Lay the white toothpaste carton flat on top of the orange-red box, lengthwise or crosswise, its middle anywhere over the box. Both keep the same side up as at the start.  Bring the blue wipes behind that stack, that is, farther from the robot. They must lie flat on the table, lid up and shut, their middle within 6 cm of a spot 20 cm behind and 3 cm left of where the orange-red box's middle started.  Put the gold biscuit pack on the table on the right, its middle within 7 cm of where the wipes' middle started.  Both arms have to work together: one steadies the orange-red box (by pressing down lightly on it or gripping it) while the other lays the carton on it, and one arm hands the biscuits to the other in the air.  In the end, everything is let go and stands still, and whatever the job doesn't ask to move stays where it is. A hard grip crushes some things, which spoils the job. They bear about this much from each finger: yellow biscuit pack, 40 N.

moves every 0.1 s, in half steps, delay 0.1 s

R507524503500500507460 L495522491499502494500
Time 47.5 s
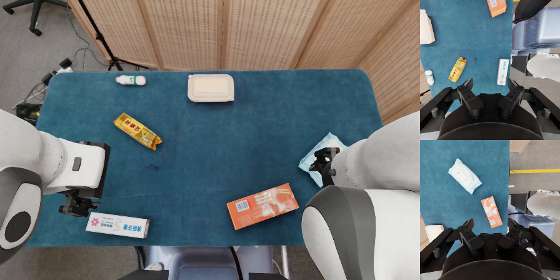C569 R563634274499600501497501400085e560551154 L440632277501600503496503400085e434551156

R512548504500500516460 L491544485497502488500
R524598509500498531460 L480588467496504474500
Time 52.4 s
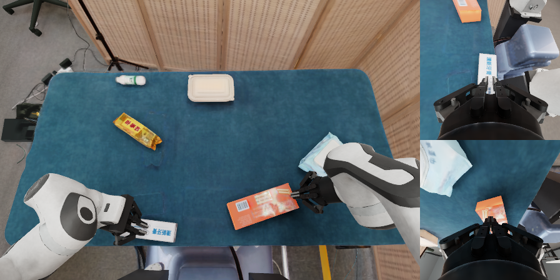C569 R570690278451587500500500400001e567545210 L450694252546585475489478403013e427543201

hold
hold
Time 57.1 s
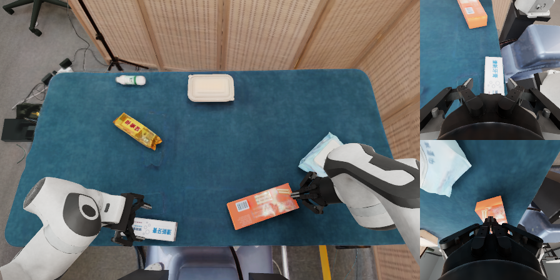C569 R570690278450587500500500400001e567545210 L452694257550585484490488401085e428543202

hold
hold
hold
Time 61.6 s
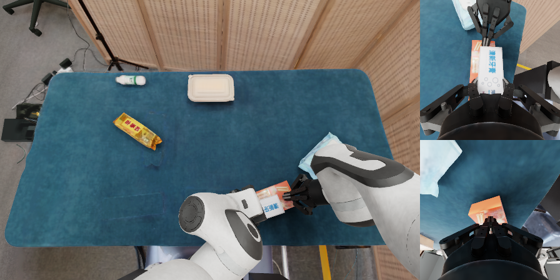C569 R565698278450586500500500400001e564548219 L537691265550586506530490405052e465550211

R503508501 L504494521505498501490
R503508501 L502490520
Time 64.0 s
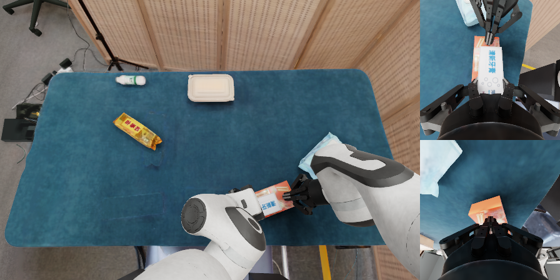C569 R565698278450586500500500400001e564548219 L536695267548587509532493405052e469552214

R503506498 L508512505500500496523
R503506498 L508512505498500497516
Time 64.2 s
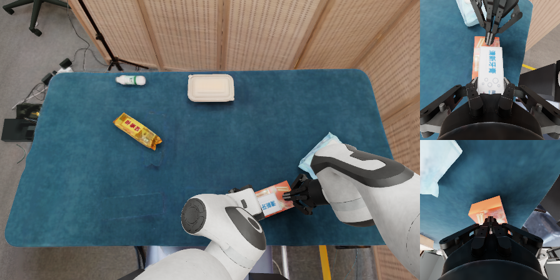C569 R565698278450586500500500400001e564548219 L536695267549587510532493406062e469552214

R503506498 L505486504499500498509
R503506498 L500458507
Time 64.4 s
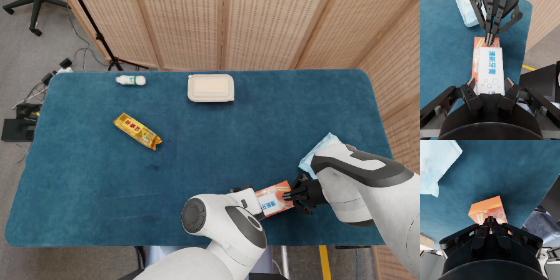C569 R565698278450586500500500400001e564548219 L537696267549586510532492406075e469553214

R507474500 L482408516
R510442501 L463362524
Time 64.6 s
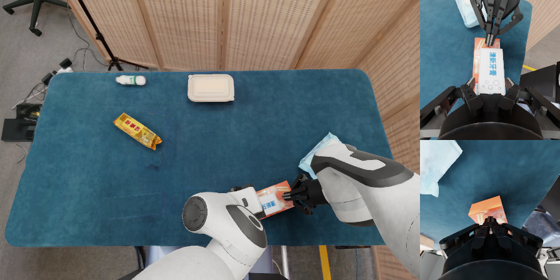C569 R565698278450586500500500400001e564548218 L537695268549587509531492405075e468552214

R544406511498508497499 L422344540500504500510
R575376520498516497499 L385340549502510499510
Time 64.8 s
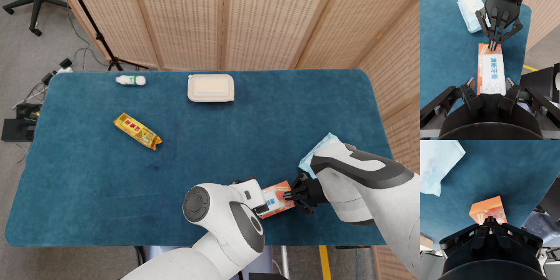C569 R566696279451587499501500400001e564547217 L537687273548587509530493405077e463550212

R615388528497540495499 L348372557500520500507
R643414528495558491499 L328406560499528503500
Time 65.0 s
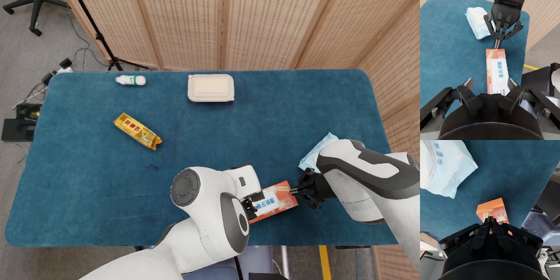C569 R574688284455590503495500400001e567545210 L528674282549587509525495403085e451545208

R659456523491570489540 L325444562499534505500
R665490522486574485540 L331468565500538507500
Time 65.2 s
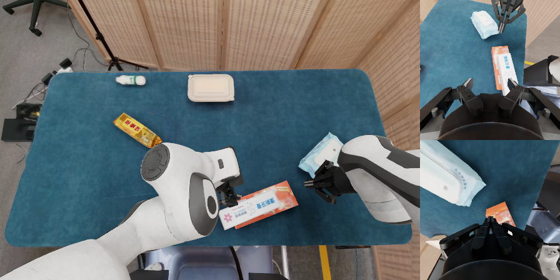C569 R586683287459590510478501403004e569545207 L514668289549587505518495402085e443544205

R662512524485574483540 L340486568501542509500
R656524527482572483540 L351494578502544508500
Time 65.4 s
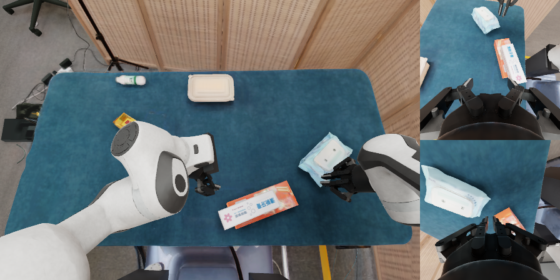C569 R596682289463592515464501407018e570545208 L504667293548588502511496401085e440543205

R636526528483564484540 L356496590503544510500
R619524526486556488540 L356504599503544512500
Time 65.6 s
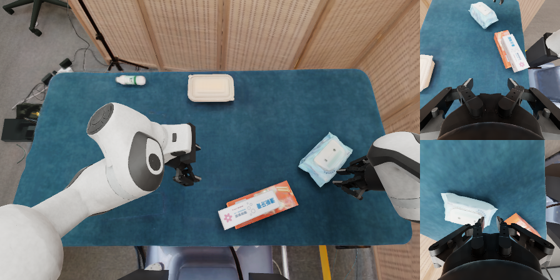C569 R607684292471594518449500414036e571546212 L492665299547588498501497400085e438544207

R594518520489546490531 L357508603503544512500
R578512513491538494522 L356512606501546513500
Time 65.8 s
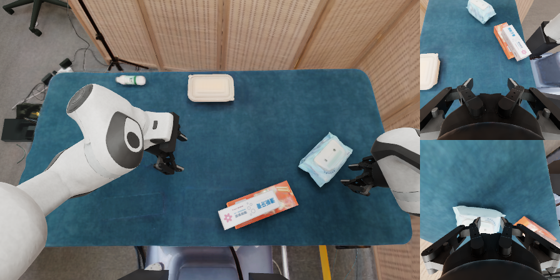C569 R616686295478596519437500423059e571548219 L478664309545589494488500401085e438545213

R558506507493530497513 L355514609501546513500
R545502501496524498500 L352514611499546514500
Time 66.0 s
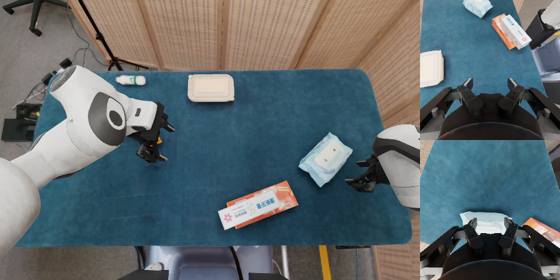C569 R620687296481596518433501426070e571550221 L469664314543590492480501402085e439546217

R531498497497516499500 L351520613500546516500
R521496492498512501500 L349526614500546516500
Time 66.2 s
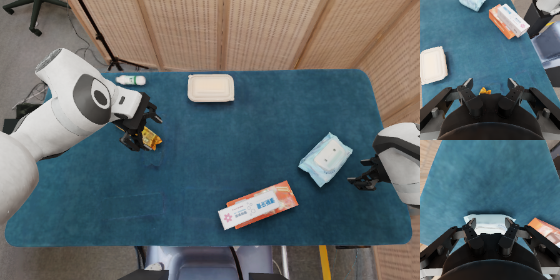C569 R622688297483597518430501429072e571551224 L455665324540591488467502406085e441550227

R515492491499510503500 L353544612499546514500
R513492490499510503500 L354562610499546514500
